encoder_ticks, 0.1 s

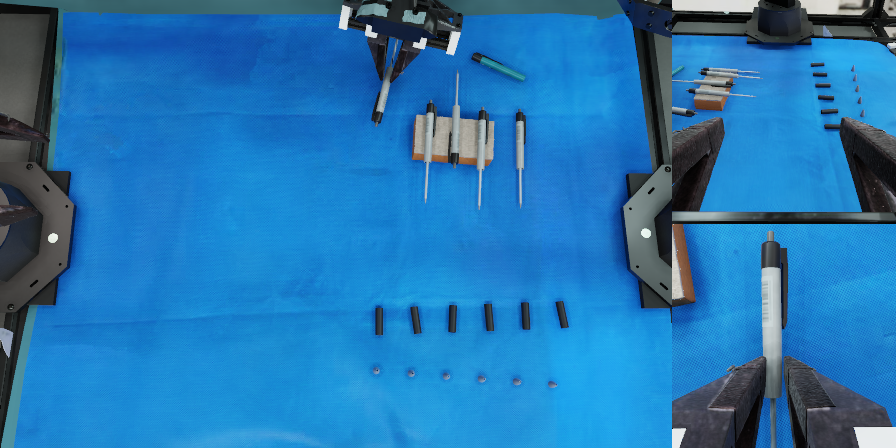R joints -40 37 -14 28 82 -124, 223 -56 42, -50 13 -86, 24 97 1, 9. L joints 1 -89 68 -3 25 1, -5 286 289, -2 -100 -6, -100 1 4, 63. Camera -167 20 769, 24 -1 -97, 0 -100 1
1595,2469,1888,2368,2978,638,9,2055,1038,2819,2008,2334,2057,63

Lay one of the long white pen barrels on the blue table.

1620,2455,1881,2394,2945,745,0,2055,1038,2819,2008,2334,2057,63
